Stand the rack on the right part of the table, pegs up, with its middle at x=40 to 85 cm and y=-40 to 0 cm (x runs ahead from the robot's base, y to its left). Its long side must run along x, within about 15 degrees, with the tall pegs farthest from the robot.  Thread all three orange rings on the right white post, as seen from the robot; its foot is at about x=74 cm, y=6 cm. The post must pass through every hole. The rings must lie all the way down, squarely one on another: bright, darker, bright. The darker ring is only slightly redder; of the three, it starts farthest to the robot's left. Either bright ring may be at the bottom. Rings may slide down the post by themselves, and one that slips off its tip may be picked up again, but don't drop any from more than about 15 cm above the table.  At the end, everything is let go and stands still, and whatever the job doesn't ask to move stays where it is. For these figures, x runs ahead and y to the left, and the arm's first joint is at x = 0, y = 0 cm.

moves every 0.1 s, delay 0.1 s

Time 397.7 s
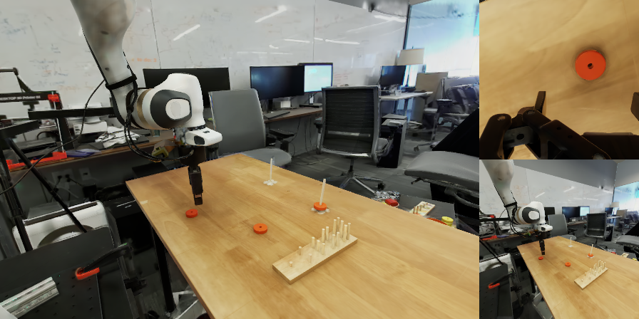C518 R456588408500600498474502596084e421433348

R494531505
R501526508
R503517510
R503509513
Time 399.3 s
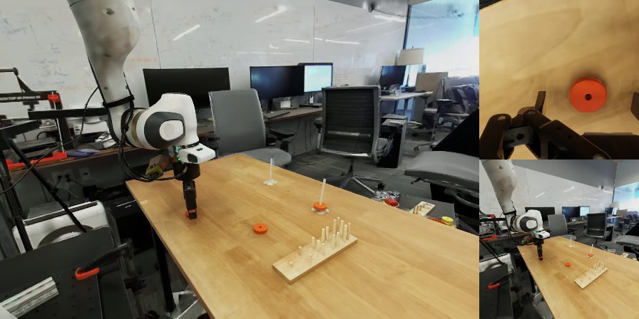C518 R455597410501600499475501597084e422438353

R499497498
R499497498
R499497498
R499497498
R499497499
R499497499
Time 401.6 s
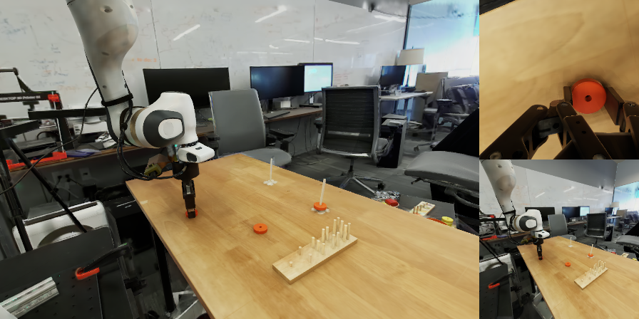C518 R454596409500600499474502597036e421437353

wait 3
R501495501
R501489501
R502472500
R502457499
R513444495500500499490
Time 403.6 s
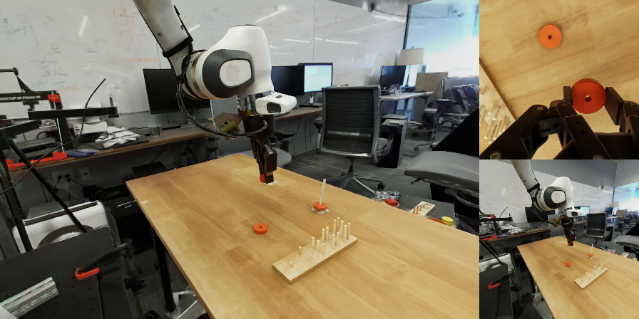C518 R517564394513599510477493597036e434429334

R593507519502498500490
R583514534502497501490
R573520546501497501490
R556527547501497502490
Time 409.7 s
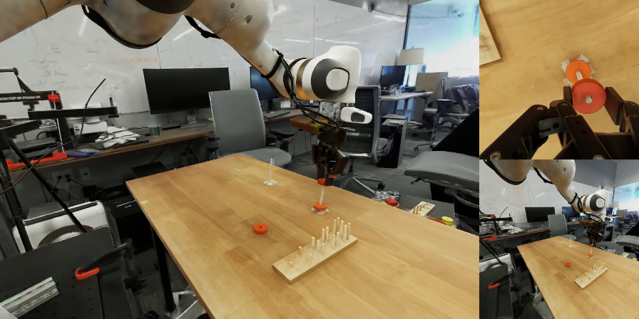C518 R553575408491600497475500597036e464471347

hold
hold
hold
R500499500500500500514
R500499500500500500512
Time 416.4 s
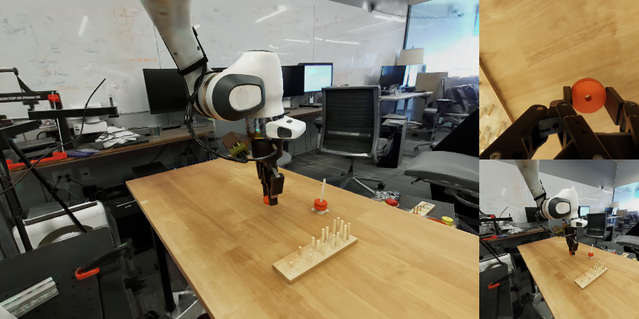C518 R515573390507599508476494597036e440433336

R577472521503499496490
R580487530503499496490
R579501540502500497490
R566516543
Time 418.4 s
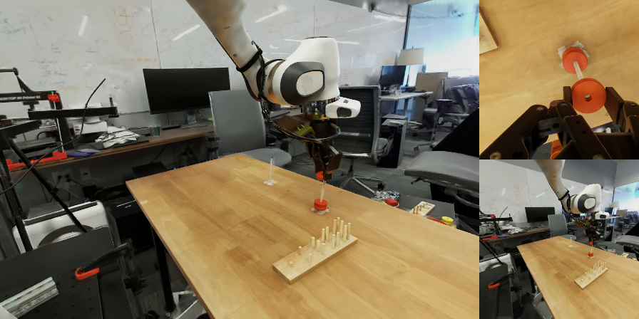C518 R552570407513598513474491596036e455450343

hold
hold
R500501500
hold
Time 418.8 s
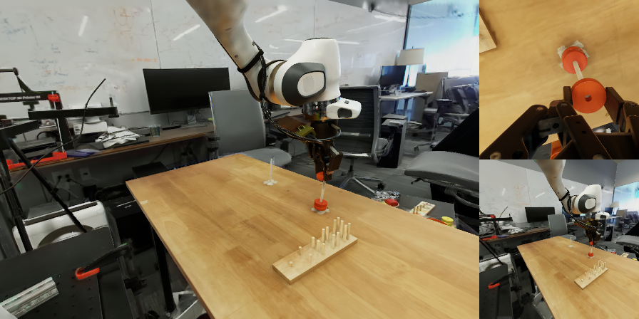C518 R552570407513598513474491596036e455451343

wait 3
R502502501
R503504502
R504506502
R505507503
R505507503
R505506504
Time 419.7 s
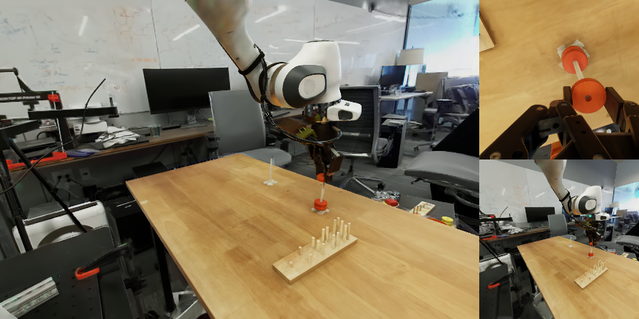C518 R553572408513598513474491596036e456452344

R505506504
R505507503
R504505503
R504504503
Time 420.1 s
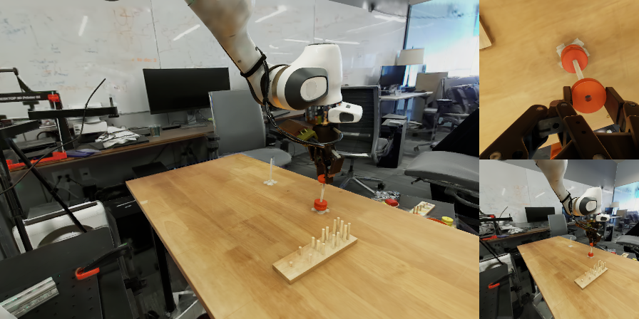C518 R554573408512598513474491596036e457454344

R504503503
R504503503
R504503503
R504503503
R504503503
R504503503
R503503503499501500490
R503503502498501502490
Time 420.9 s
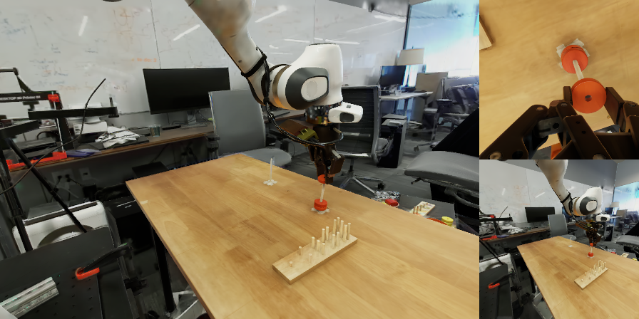C518 R554573408511599512475491596036e457454344

R502504502496500505490
R502504502494499507490
R501505501492499509490
R501505501491499509490
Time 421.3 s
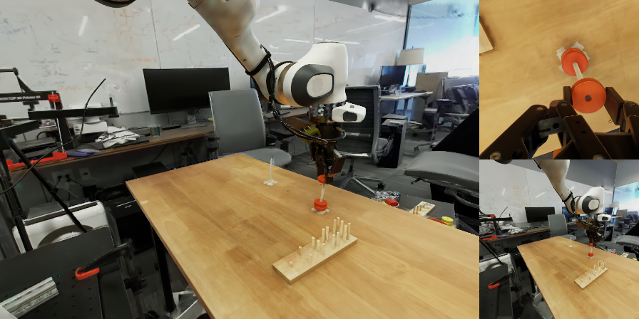C518 R554573408504599509475492597036e459458345

R501506501490499509490
R501506500490499509490
R500506500491499507490
R500506500492499506490
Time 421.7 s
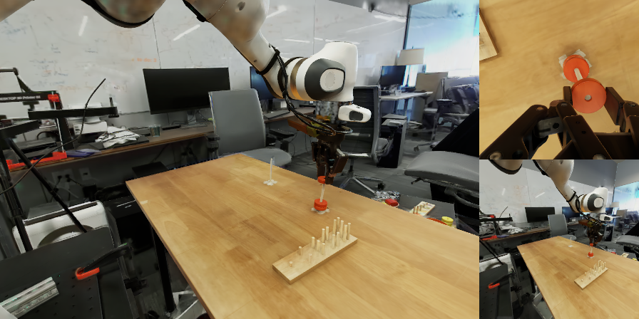C518 R553574408494600502475496597036e462465346

R500505500494499503490
R500503500495499501490
R501501500497500500490
hold
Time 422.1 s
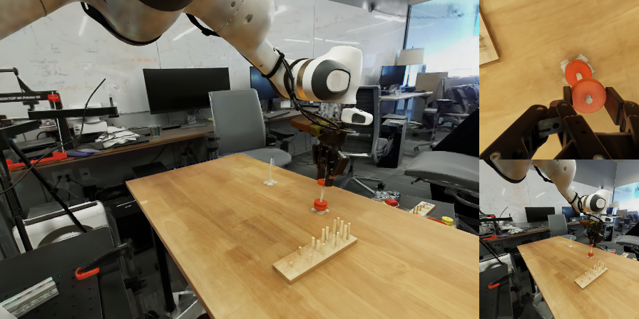C518 R553576408490600499475498597036e464470347

R501497500
R501497500
R501497500
R500498500
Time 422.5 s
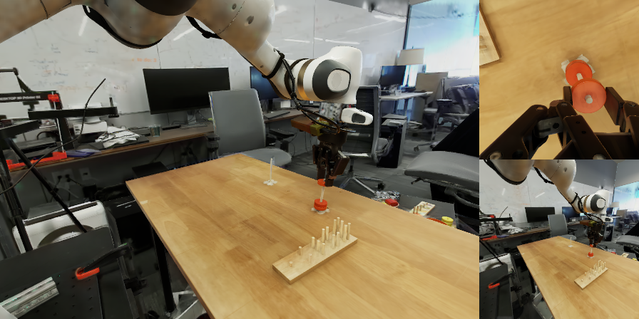C518 R553575408490599498475499597036e464471347

hold
hold
hold
hold
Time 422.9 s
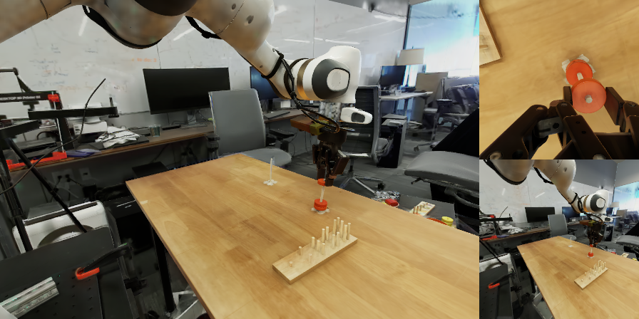C518 R553575408490600497475500597036e464471347

hold
R500499500500500499514
R500499500500500500512
R500499500500500500511
R500499499500500500506
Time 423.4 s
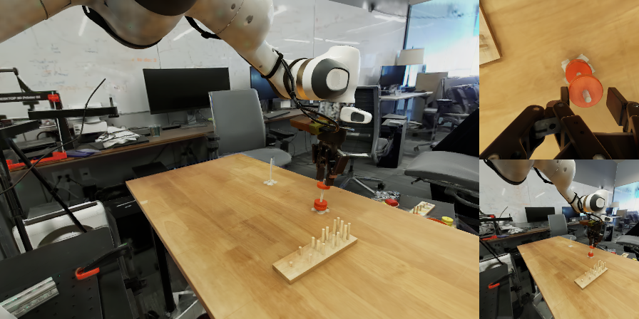C518 R553575409491600497475500597048e464471347

R500501497
R500501496
R500501497
R499501498
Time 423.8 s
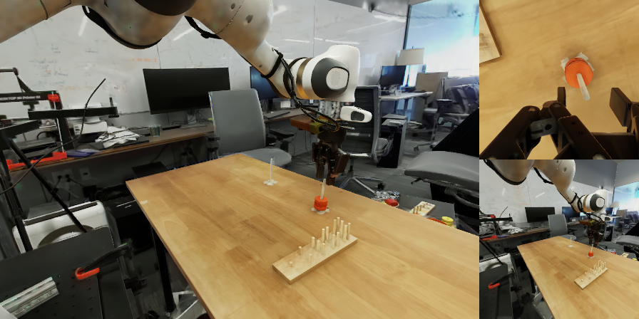C518 R554575409491600497475501597048e464471347

R498502498
R498502499
R498502499
R499496499500500500536
R499491499500500500536
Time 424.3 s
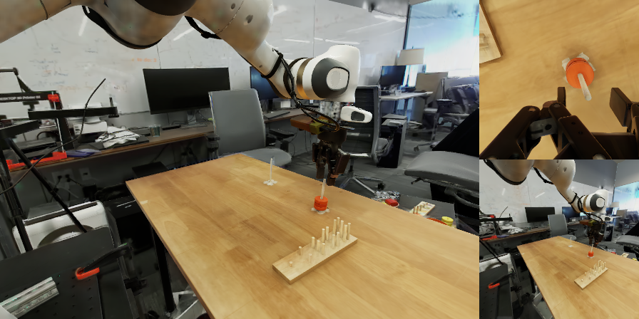C518 R554575408491600497475501597050e464471347

R494478495500500500534
R488465492500500500525
R477458485500500501516
R467456480500499501507
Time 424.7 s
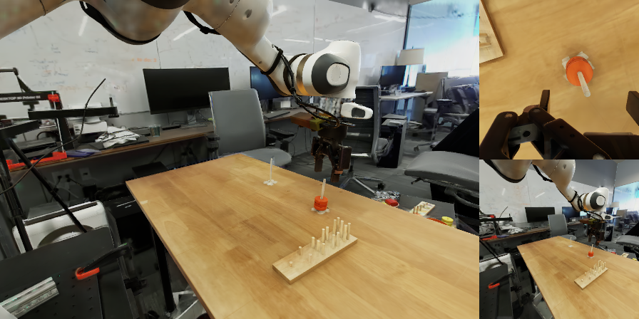C518 R553570408492600498476500597084e462466346

R466464479
R469473481
R478485485
R486493489
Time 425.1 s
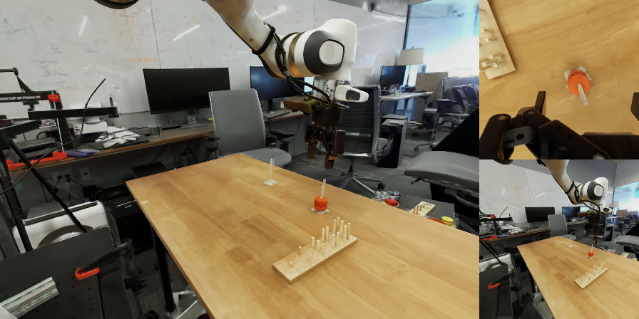C518 R546561404489599498476500597084e458455344

R493498493
R497499495
R499498497499498498500
R499496498
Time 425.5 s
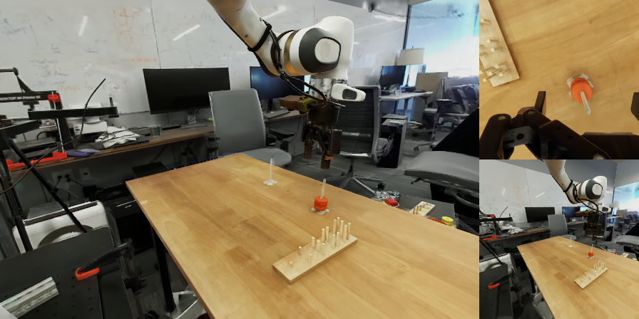C518 R544561402490599497476500597084e456452343

R499496500
R499496501
R500498500
hold
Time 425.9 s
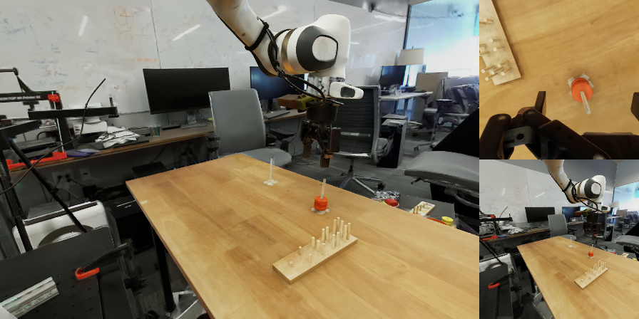C518 R543560402491600497475501597084e455451343

R502502500
R501502500
R501502501
R501502501
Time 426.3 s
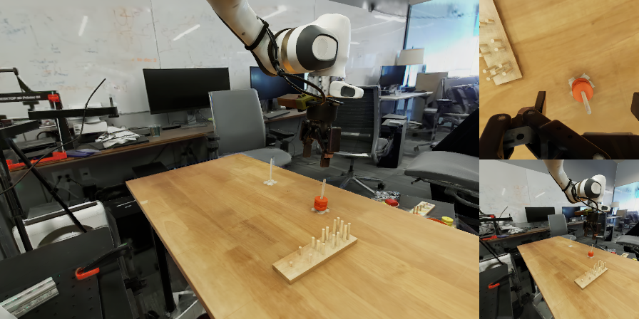C518 R543560402491600497475501597084e455451343

R501501501
R501501501
R501501501
R501501501
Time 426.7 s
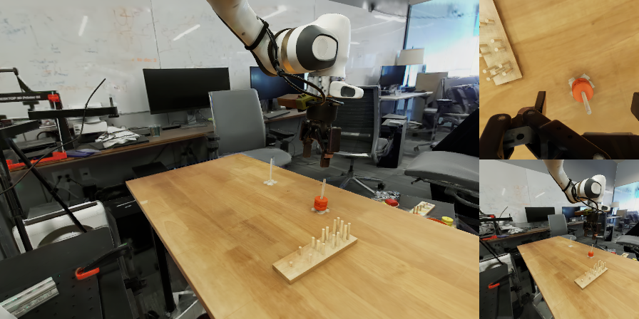C518 R543560402491600497475501597084e455451343

R501501501
R501501501
R501501501
R501501501
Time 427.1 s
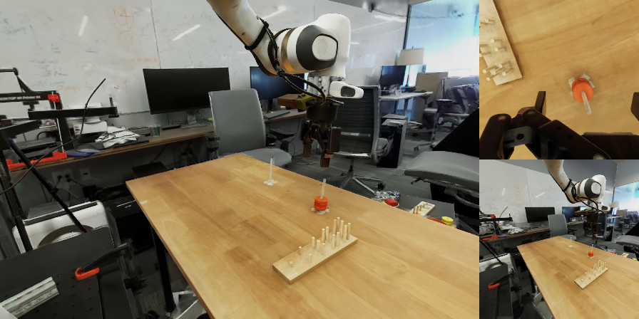C518 R543560402491600497475501597084e455451343

R501501501
R501501501
R501501501
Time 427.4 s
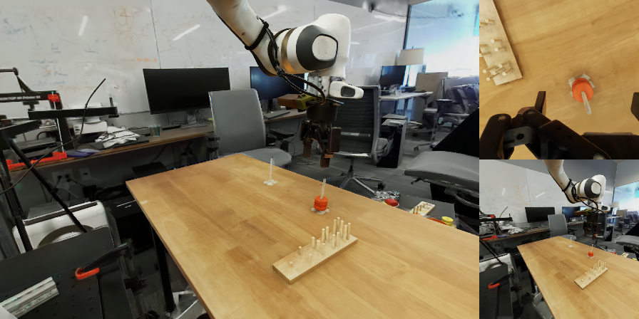C518 R543560402491600497475501597084e455451343

R501501501
R501500501
R501500501
hold
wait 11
done
